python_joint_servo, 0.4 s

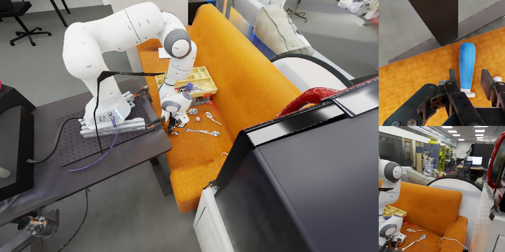R joints -6 76 3 -123 10 175 11, 254 3 49, -40 11 -91, 45 89 -9, 36. Camera 78 -663 1038, 27 52 -81, 89 -46 0
arm.servo_j([-0.110, 1.322, 0.048, -2.150, 0.179, 3.056, 0.199])
arm.gripper.move(0.036)

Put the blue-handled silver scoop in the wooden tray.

arm.servo_j([-0.100, 1.412, 0.048, -2.074, 0.181, 3.088, 0.205])
arm.gripper.move(0.029)
